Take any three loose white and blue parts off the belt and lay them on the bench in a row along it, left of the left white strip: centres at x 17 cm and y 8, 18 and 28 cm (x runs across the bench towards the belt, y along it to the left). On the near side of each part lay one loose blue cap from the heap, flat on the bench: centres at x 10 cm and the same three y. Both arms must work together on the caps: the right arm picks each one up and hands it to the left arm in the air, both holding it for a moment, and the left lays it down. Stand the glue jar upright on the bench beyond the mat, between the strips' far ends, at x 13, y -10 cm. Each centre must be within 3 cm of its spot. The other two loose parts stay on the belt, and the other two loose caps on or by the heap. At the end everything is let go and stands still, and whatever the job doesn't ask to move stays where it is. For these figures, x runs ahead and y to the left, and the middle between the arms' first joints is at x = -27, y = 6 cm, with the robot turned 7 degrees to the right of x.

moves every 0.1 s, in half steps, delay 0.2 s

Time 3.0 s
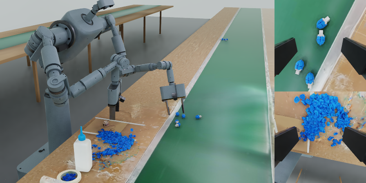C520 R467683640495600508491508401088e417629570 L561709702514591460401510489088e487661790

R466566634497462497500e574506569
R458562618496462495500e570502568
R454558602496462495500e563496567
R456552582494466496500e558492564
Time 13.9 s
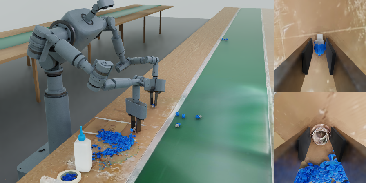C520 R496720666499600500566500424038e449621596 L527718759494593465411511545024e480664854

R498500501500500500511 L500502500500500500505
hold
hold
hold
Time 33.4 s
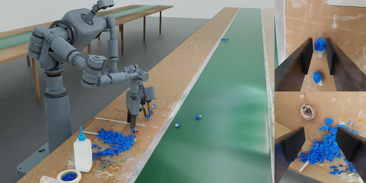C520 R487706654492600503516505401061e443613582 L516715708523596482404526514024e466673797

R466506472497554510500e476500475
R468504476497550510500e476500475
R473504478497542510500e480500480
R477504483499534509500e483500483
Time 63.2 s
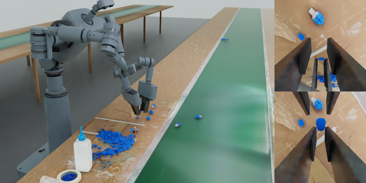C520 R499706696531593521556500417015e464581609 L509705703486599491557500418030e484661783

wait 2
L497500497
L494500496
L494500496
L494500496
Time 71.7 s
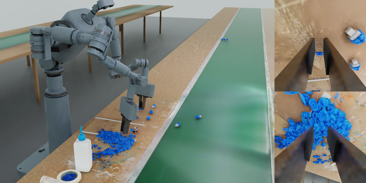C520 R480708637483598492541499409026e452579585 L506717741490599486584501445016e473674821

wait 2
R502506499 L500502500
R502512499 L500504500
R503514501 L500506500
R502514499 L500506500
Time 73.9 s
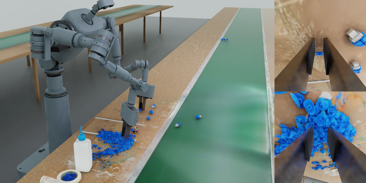C520 R481715637483598492541500409026e453585587 L506719741490598486584500446016e472674822

R502504499
R500506500 L500502500
R500504500
hold
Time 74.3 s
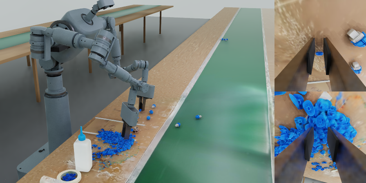C520 R481716637483598492541500409026e453586587 L506720741490598486584500446016e472674822

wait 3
R500502500
R500504500
R503504501
R503504501500498500500
R500506500
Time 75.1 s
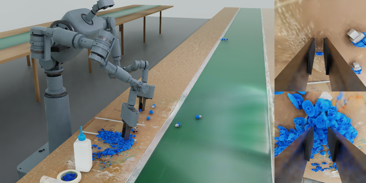C520 R481717637483598492541500409026e454586587 L506720741490598486584500446016e472674822

R500506500
R500504500
R503504501
R502504499
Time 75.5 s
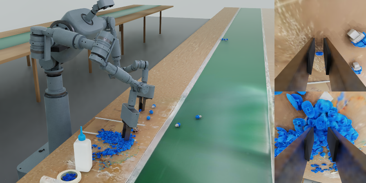C520 R481718637483598492541500409026e454587588 L506720741490598486584500446016e472674822

R500504500
R500506500
R500506500
R500504500
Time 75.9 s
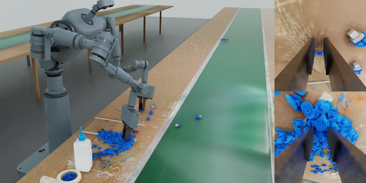C520 R482719637483598492541500409026e454588588 L506720741490598486584500446016e472674822

R500504500
R500506500
R500506500
R500500500
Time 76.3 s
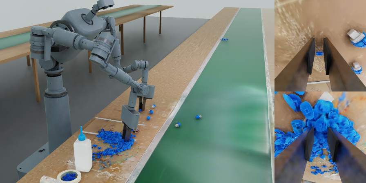C520 R481720637483598492541500409026e454588588 L506720741490598486584500446016e472674822

R500500500
R500500500
R500498500
R498496501
R500496500
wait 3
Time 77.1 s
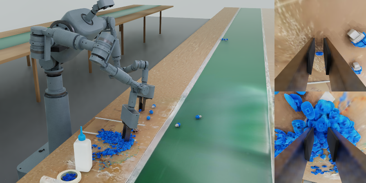C520 R481719637483598492542500409026e454588588 L506720741490598486584500446016e472674822

R500500500500500500486 L500500500500500500514
R500500500500500500486 L500500500500500500514
R499500498500500500495 L500500500500500500505
hold
hold
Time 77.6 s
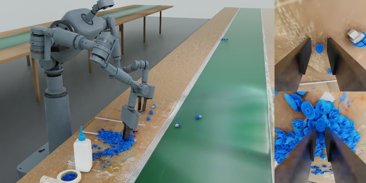C520 R481719637483598492541500409015e454588588 L506720741490598486584500446030e472674822

hold
R500470500500500500506 L500470500
R500440500 L500440500
R508428523 L501436480
R516430545 L500446464
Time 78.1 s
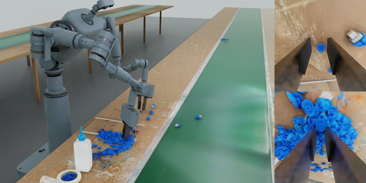C520 R481714636483598491542500409015e454585588 L506715742490599486584501445030e473673820

R512460534 L499468475
R505492507 L500492494
hold
hold
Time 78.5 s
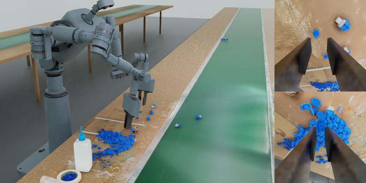C520 R484704643483598492542500409015e455579590 L506707736491598485584500445030e476672813

hold
L505500483500504500500e505498485
L511502443500516500500e517488447
L516500398500530500500e528474407
L516494370498538501500e533460381
L513482365498540501500e533450375
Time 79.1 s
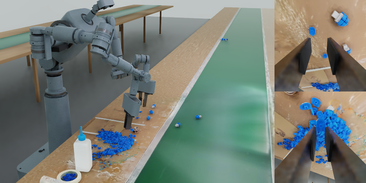C520 R484704643483598492542500409015e455579590 L507708726489599488577501436030e479669804

L506480389502534499500e525450395
L500484425500522500500e515464431
L499490468498510501500e506486475
L501496496
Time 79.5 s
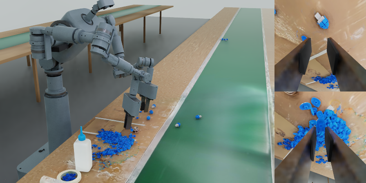C520 R484704643483598492542500409015e455579590 L509705702485598490558500419030e484662785

hold
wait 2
R508504510501500496500e504500505
R529514534500496483500e511504519
R551522571503492467500e521508535
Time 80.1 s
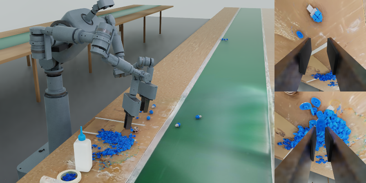C520 R484705643485598492541499409015e456579591 L508705701485598490557500418030e484660782

R560520612511488460500e526510548
R557512650518484457500e530512557
R540500668526482461500e528512558
R518490672531480467500e524512555
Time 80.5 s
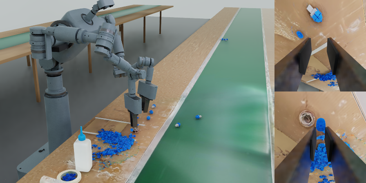C520 R497709665514599499546492412015e460580599 L508705701485598490557500418030e484660782

R500484640526484478500e518508543
R492488588517488487500e510506526
R493496534508494497500e503502509
R498500505
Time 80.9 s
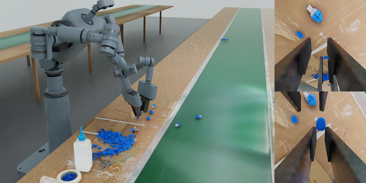C520 R499706695531593521556499417015e464582607 L508705701485598490557500418030e484660782

hold
hold
hold
L497502499
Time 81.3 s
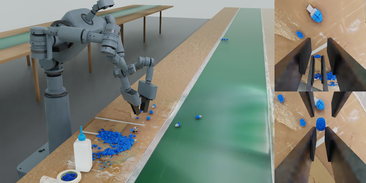C520 R499706696531593522557500418015e464582608 L508704701485598490557500418030e484660782

L495500498
L493500498
L495500498
L496502499
L496502499
L496500499e509498507
L496500499e509498507
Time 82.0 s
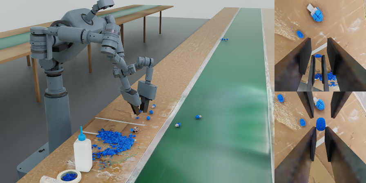C520 R499706696531593522557500418015e464582608 L508705702485598490557500418030e484660782

L496502499
L496500499
L496500499
L496500499
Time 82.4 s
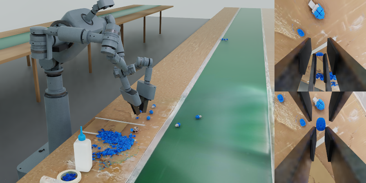C520 R499706696531593522557500418015e464582608 L506705701485598490557500418030e485660783

L496500499
L496502499
hold
hold
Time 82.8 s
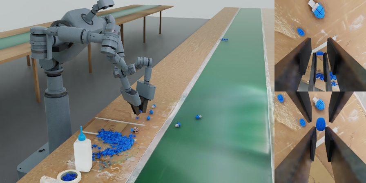C520 R499706696531593522557500418015e464582608 L506705701485598490557500418030e484660783

hold
hold
L499500498500498500482
L500500500500500500482
L500500500500500500494
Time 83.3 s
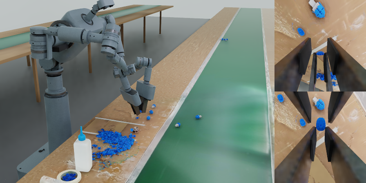C520 R499706696531593522557500418015e464582608 L506705701485598490557500418018e484661783

hold
hold
hold
L500500500500500500507
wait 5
R500500500500502500514
R500500500500500500509
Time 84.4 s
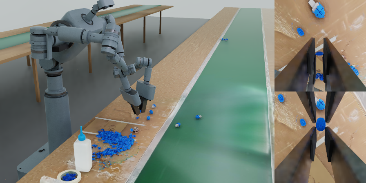C520 R499706696531593522557500418015e464582608 L506705701485598490558500418016e484661783

hold
hold
hold
hold
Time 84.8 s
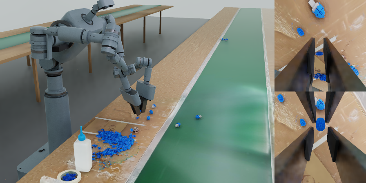C520 R499706696531593522557500418026e464581608 L506705701485598490558500418016e484661783

hold
R483472487
R466444476
R459426458
R456420444
R453418436
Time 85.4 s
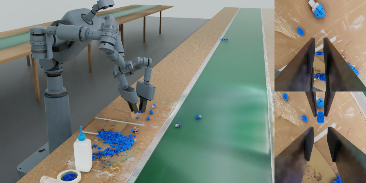C520 R494699692530593522557500418026e462575604 L506705701485598490558500418015e484661783

R454418438
R455416440
R455418440
R477454466
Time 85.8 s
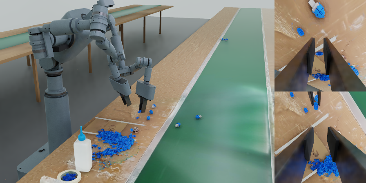C520 R482679678530593522557501418026e452559590 L506705701485598490558500418016e484661783

R497486491
hold
hold
L503504514500498500500e496508512
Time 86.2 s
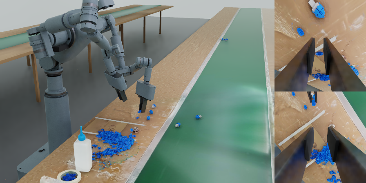C520 R478673673530593521557500417026e446551584 L506705701485598490558500418016e484661784

L509516554499488503500e485526546
L516530607496478508500e468548588
L522536654496470508500e453558622
L521534686499466504500e440554639
L513524700502466499500e431542644
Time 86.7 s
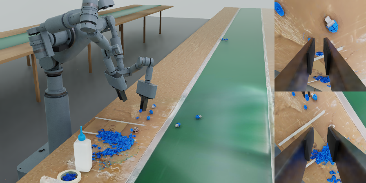C520 R478673673531593521557500418026e446551584 L509709721483597485569500427016e478668799

L509512693505470496500e434528635
L504502656506478493500e448512608
L501498596505488496500e469504567
L497500537e486502526
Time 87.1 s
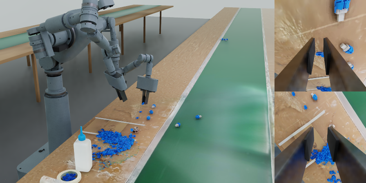C520 R478673673531593521557500418026e446551584 L512712757489598484582500442016e467675822

L500502506
hold
hold
hold
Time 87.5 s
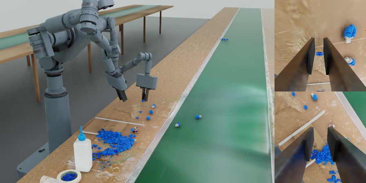C520 R478673673531593521557500418026e446551584 L512712766490599486584501446016e464676830

L500506500
L500512500
L499514503
L499512503
L500510500
L500510500
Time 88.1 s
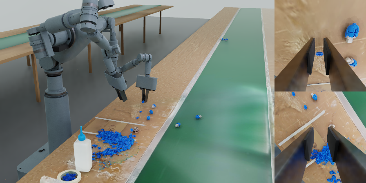C520 R478673673531593521557500418026e446551584 L511714765490598485584501446016e463676830

L501510502
L499508503
L498508501e486504492
L500506500e488504490
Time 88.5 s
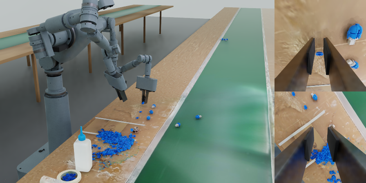C520 R478673673531593521557500418026e446551584 L511716765490598485584501446016e462676831

L500506500
L500506500
L500504500
L500504500
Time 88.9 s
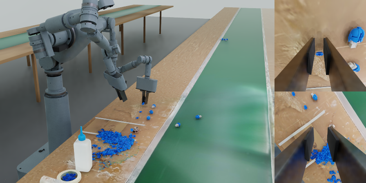C520 R478673673531593521557500418026e446551584 L512718766490599486584501446016e461676830

L500506500
L501506502
L501504502
L500504500
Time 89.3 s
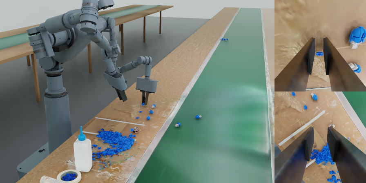C520 R478673673531593521557500418026e446551584 L511719766490598486584501445016e460676830

L500506500e488504491
L500506500e488504491
L497504499
L498502501
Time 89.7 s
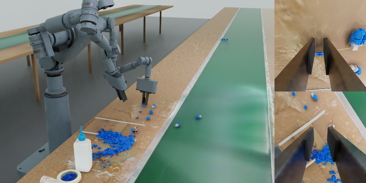C520 R478673673531593521557500418026e446551584 L512720766490598486584501445016e459676830

hold
hold
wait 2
L500502500500500500514
L500500500500500500514
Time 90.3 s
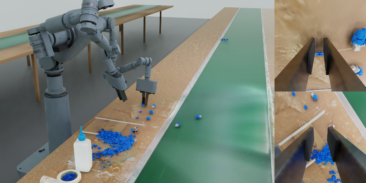C520 R478673673531593521557500418026e446551584 L511720766490599486584501445016e459677830

L500500500500500500505
hold
hold
hold
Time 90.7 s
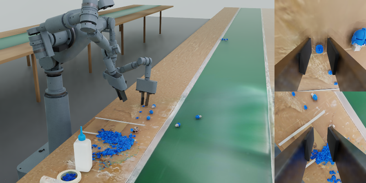C520 R478673673531593521557500418026e446551584 L511720766490598486584501445030e460677829

L500452500
L500404500
L505392496
L505398496
L504446499
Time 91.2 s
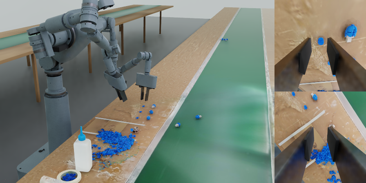C520 R478673673531593521557500418026e446551584 L511705767490599487584501446030e462676823

L502486489e482500456
hold
hold
hold
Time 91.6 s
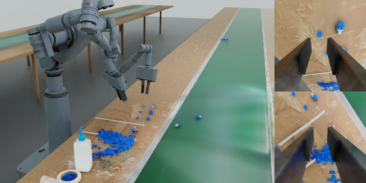C520 R478673673531593521557500418026e446551584 L512698766490598486584500446030e462676810

hold
hold
hold
hold
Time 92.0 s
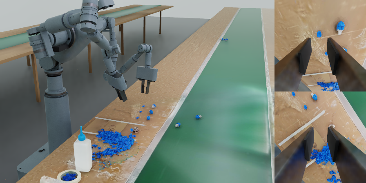C520 R478673673531593521557500418026e446551584 L512698766490598486584500446030e461676810

hold
hold
hold
hold
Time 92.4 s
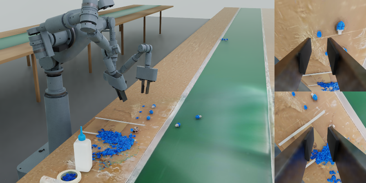C520 R478673673531593521557500418026e446551584 L512698766490598486584500446030e461676810

hold
hold
hold
hold
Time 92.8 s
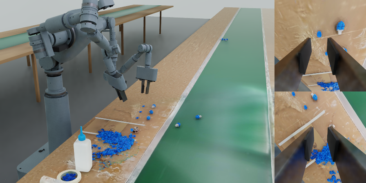C520 R478673673531593521557500418026e446551584 L512698766490598486584500446030e461676810

done
